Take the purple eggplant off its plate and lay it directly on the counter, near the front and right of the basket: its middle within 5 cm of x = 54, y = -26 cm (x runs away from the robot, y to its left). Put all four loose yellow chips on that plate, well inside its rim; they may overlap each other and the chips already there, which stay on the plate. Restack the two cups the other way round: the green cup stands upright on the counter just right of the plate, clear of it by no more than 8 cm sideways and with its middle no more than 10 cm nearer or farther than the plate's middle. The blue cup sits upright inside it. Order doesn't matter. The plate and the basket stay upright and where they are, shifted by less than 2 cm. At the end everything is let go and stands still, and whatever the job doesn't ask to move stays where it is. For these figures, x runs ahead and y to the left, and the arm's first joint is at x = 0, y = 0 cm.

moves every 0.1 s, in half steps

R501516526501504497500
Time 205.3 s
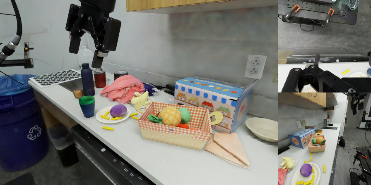C522 R467520344464593498429474565088e397451274

R502530550500506496500
R504558598501512488500
R503582632500518487500
R500598655499522485500
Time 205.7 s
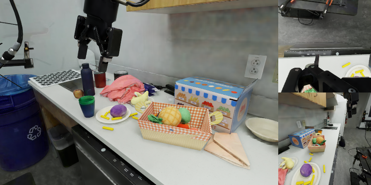C522 R468527357470595500430478568088e399450278

R502606663499524483500
R505606664499526483500
R506604663499526483500
R506600663499528485500
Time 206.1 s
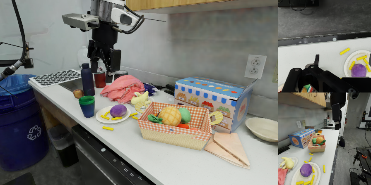C522 R468543381479598502437485576088e407450290

R509598664499528485500
R514594666499526483500
R518596669496526482500
R521596670493526481500
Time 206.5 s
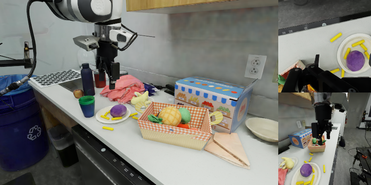C522 R467557404487599503446490583088e416453305

R520598672493526481500
R521596670494526483500
R521594665494524483500
R521574632496520486500
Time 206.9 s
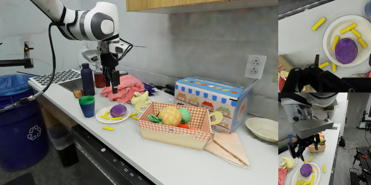C522 R468571426496600501455497589088e425462322

R522554602497516488500
R523528562498510492500
R523508534499508494500
R520496515500506496500
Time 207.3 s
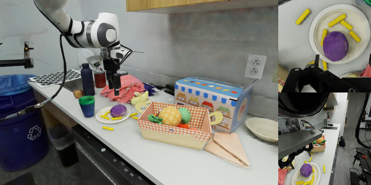C522 R469577436498600500459499591088e429468331

R516492506500504496500
R512494501
R508496498
R505498497
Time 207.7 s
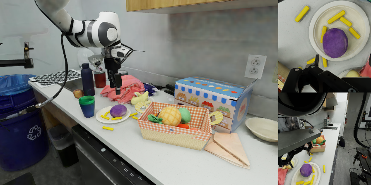C522 R470576437499600501460499591088e429469332

hold
hold
hold
hold
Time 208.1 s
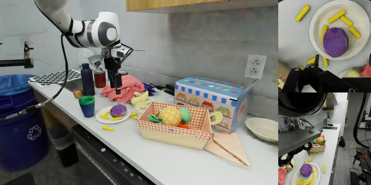C522 R471576437500600500460500592088e429469332

hold
R504526498498496501500
R507552497498494501500
R510600498500490500500
R512638501500488500500
R509642505503488501500
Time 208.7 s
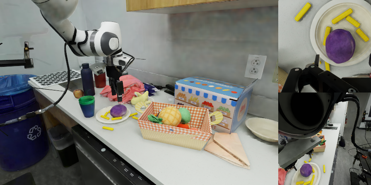C522 R472588436500600498458502591088e431473336

R505630506504490500500
R503592507504494500500
R503560505506494499500
R501532506506494499500
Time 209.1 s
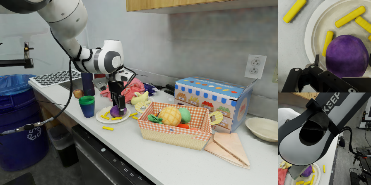C522 R472603436499600498457502590088e434479341

R502518508506496499500
R503508505505496497500
R503506505505496497500
R502506504504496498460
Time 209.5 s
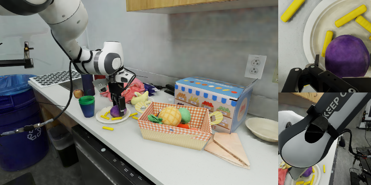C522 R472604436500600498456502590086e434480341

R500506504504496500460
R502506504504496500460
R502506504504496500460
R501506502504496500460
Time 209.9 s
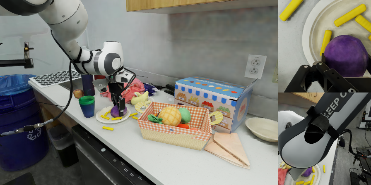C522 R472604437500600499456501590069e434480341

R500506500503498501460
R498474496503498501460
R498442492
R500400476
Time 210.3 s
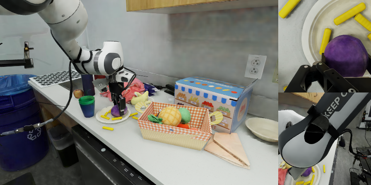C522 R473603437501600500454500589069e434478340

R503364459
R498372445
R493396439495502504490
R487436449495502504490
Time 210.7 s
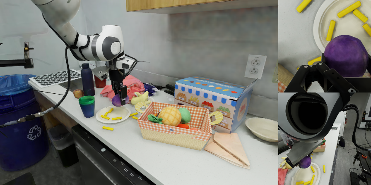C522 R476587434503600502454499589069e431471334

R483468459496502506490
R482486471496502506490
R483492479496502506490
R486490485496502506490
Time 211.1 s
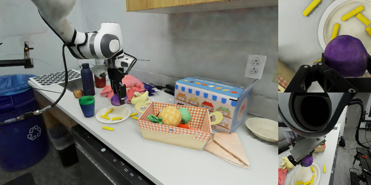C522 R475586432502600501454500589069e430469332

R487486486496502506490
R490486487
R493486490
R495490494
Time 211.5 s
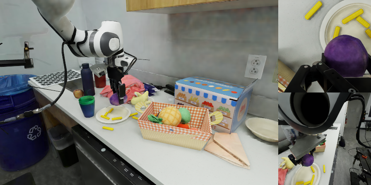C522 R474584430500600500455500589069e430468331

R495496498
R496502500
R498504501
R501504502
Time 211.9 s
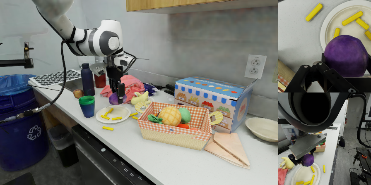C522 R473584430500600499455500589069e430468330

R503502501
R504502503
R502502504
R502502504
R500502504
R502502504
R502502504
R503504479
R505504454
R507508402
R507504361
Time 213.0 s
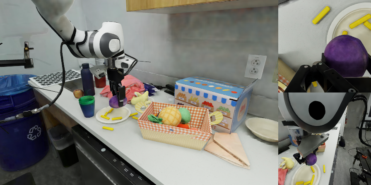C522 R474586423498600498455501589069e429466327

R510500329
R511496309505500497490
R515494303506500495490
R518494301506500495490
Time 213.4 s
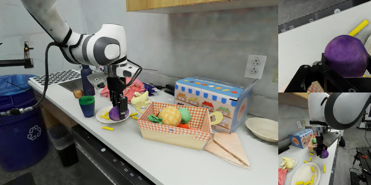C522 R478588398498600497455502589069e426458315

R530496306506500495490
R537498312506500495490
R556498323507500497490
R569500332507500497490
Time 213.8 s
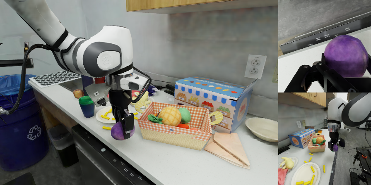C522 R485589369498600497455501589069e421453303

R590500349506498495490
R607502361506498495490
R627504385506498495490
R644506403505500496490
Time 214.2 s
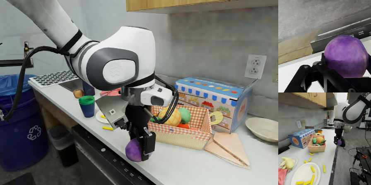C522 R500590347498600499455500589069e423453297

R663508425
R680514441
R689520450
R692524453
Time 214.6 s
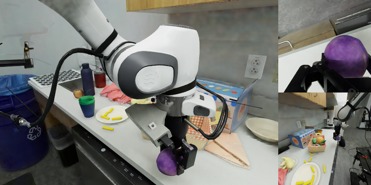C522 R523590335500600501456499590069e432456299

R681534456
R667542461
R625558474
R587570487
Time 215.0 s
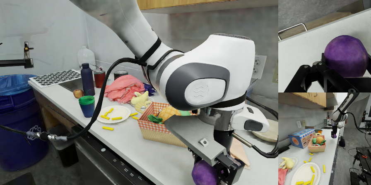C522 R543595329500600501456499590069e446464304

R551564500
R532552507
R526532508
R524520509
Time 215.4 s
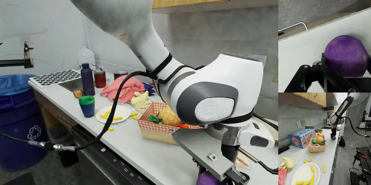C522 R545603328497600500456499590069e453469306

R523508507502498495490
R521504508501498493490
R520502506501498493520
R520502506501498493520
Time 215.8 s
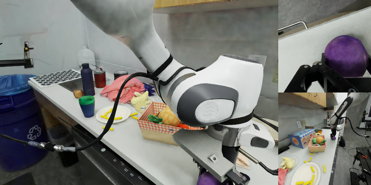C522 R546604328497600500455499589072e453470307

R520504504502498495520
R518504505500500496513
R515504504
R512504503
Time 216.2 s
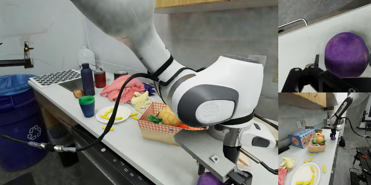C522 R548604329499600500455500589088e454470307

R508502503
R503500501
R500500500
hold
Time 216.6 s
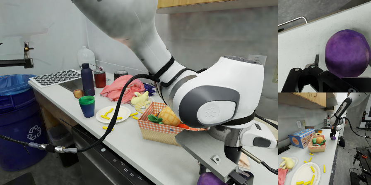C522 R549604329500600500455500589088e454470307

hold
R498468501
R498438501
R484390508500504500500
R464350513499506503500
R411366542497518504460
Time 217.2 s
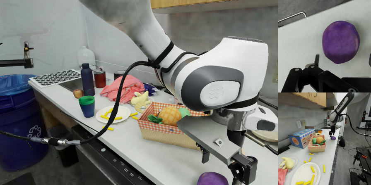C522 R550593332501600502457499590086e449467306

R365398566497528504460
R327446584495534504460
R308480589495538504460
R309496586495538504464
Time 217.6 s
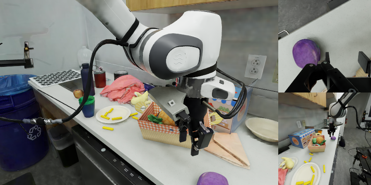C522 R530584348500600502472498596051e436459304

R317500587496540502474
R330502590497540499483
R338504592496540497493
R346508600496540497500
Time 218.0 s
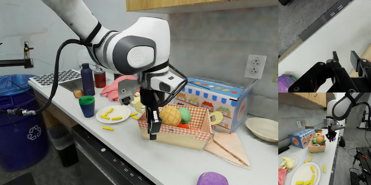C522 R506585366498600501492499600030e427456305

R354514603498540496500
R363520607498542496500
R371526610498542496500
R377532614496540497500
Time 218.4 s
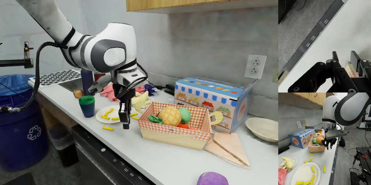C522 R484588385499600502512498599030e423456309

R384540619496540497500
R396548618496538497500
R408552614496536497500
R446558577496524497500
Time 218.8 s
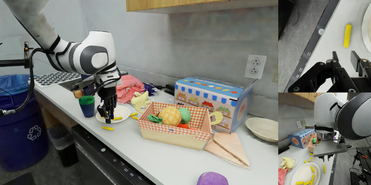C522 R466593403499600502530499595030e423458317

R479562543495514498500
R504546514496508497500
R513528500496504497500
R514510496
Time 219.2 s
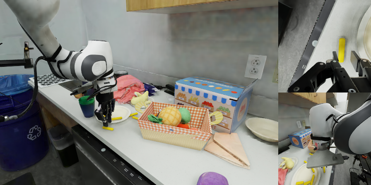C522 R463600407498600501534499594030e424462324

R513500494
R510496493
R509498491
R507498492
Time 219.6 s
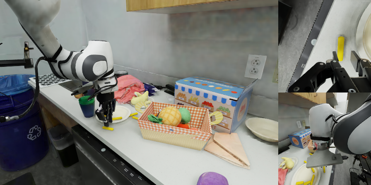C522 R464600407499600501534499594030e425462324

R506498493
R502498495
R498498496
R496498497
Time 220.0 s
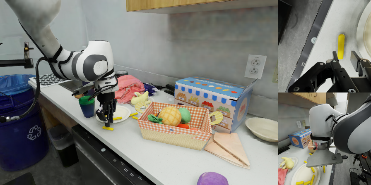C522 R465600407500600501534500594030e425462324

R496498497
R496498497
R496498497
R496498497
R496498497
R496498497
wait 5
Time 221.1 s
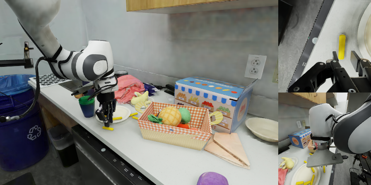C522 R465600407500600500534500594030e424462324

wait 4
R500512500500502500500
R500524500
R500536500
R501546502
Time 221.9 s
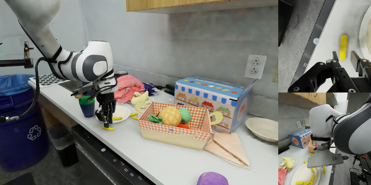C522 R464601406499600499535501594030e425462324

R504546505
R506540508
R508530512
R509520514
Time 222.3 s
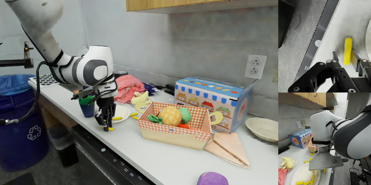C522 R464605405499600498535502594030e426464326

R509516514
R510514515505502497500
R509514514
R508514512
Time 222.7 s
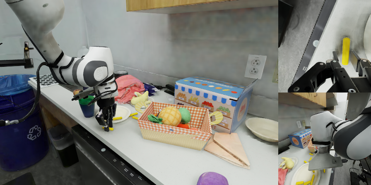C522 R464606406499600499536501593030e426464327

R505510506
R503506505
R502500504
R502498504
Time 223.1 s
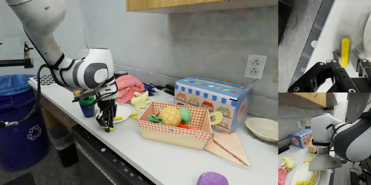C522 R465607406500600500536500593030e426465327

hold
hold
hold
hold
R498500501498500501470
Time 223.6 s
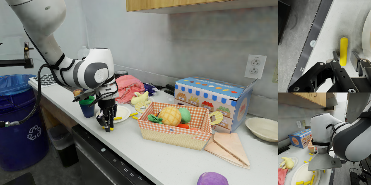C522 R465607407500600501536500593028e426465328

R499500498498500501470
R499500498498500501473
R499500498498500501483
R497482495498500501489
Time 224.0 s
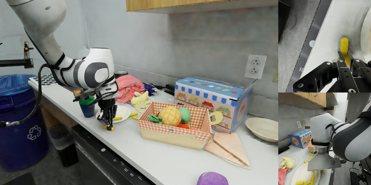C522 R465607407500600501536499593011e426465328

R497468493498500501489
R497446493498500501489
R496426491
R494426487
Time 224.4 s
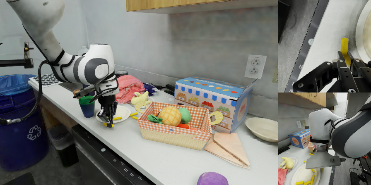C522 R466602408500600501536499593011e425464326

R491434486
R490456485
R490474483
R490486483
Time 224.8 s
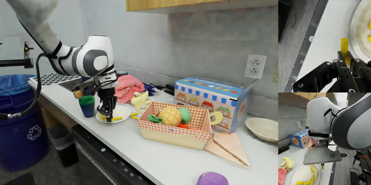C522 R466596409501600501536498593011e424461323

R490490483
R490490483
R490490483
R491490486
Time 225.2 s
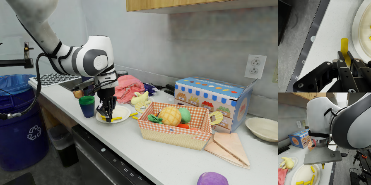C522 R465596408500600500536500593011e424461322

R492490488
R496494491
R497496495
hold
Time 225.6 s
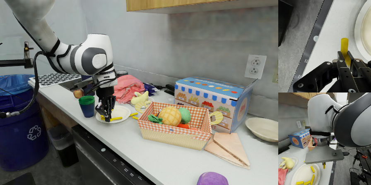C522 R465595406500600500536500593011e423460321

hold
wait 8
R503504525500506500490
R507506548500514500490
R514510595500530500490
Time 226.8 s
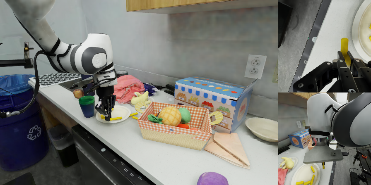C522 R465594409500600501539500592011e423461323

R521516634500544500490
R525524654497550499490
R527534660497550499490
R525550628496540500490
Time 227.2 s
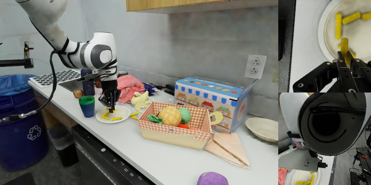C522 R466595427500600501557499582011e425468333

R523562595496530500490
R518560558496520502490
R515552533498512501490
R511538519498508501490
